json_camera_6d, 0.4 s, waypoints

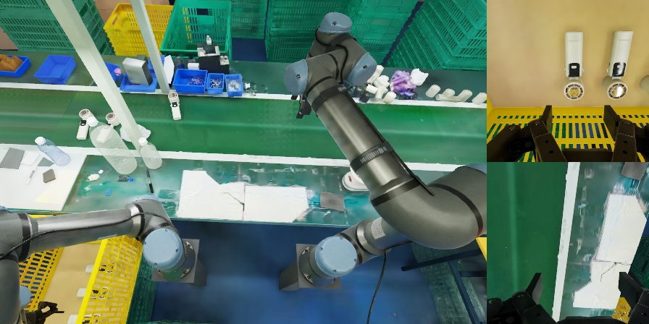R 191 -194 875, -15 53 84, 10 85 -52, 87. L -735 635 951, 29 50 82, 3 -86 52, 64. Camera 1023, 3 -52 -85
{"right": {"position": [0.191, -0.194, 0.875], "rotation": [0.983, -0.004, 0.185, 0.101, 0.849, -0.518], "gripper": 0.087}, "left": {"position": [-0.735, 0.635, 0.951], "rotation": [-0.958, 0.127, 0.258, 0.026, -0.856, 0.517], "gripper": 0.064}}

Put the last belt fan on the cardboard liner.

{"right": {"position": [0.191, -0.194, 0.875], "rotation": [0.983, -0.004, 0.185, 0.102, 0.849, -0.518], "gripper": 0.087}, "left": {"position": [-0.732, 0.569, 0.854], "rotation": [-0.966, 0.112, 0.234, 0.026, -0.856, 0.516], "gripper": 0.064}}
